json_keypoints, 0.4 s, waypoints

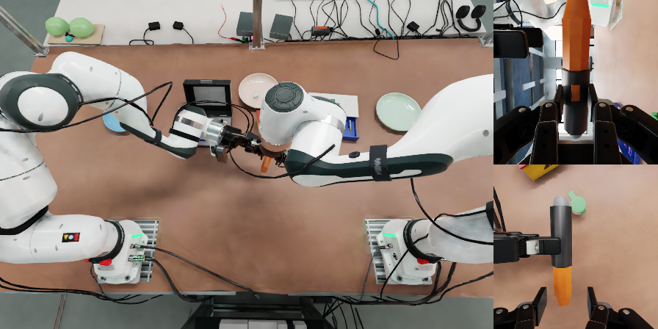R 251 -28 230, 2 0 -100, -36 -93 -1, 50. L 309 -27 181, -35 -94 0, 0 0 -100, 29. Camera -11 32 940, 33 2 -95, -1 -100 -3
{"right": {"points": [247.8, -27.8, 350.2, 263.2, 4.8, 230.6, 238.0, -60.2, 230.0]}, "left": {"points": [350.8, 85.8, 180.7, 308.7, -26.6, 156.6, 308.7, -26.6, 205.1]}}

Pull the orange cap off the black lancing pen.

{"right": {"points": [252.7, -17.0, 304.9, 265.6, 15.4, 184.7, 240.4, -50.5, 185.0]}, "left": {"points": [350.7, 85.5, 180.6, 308.4, -26.8, 170.4, 308.5, -26.8, 190.6]}}
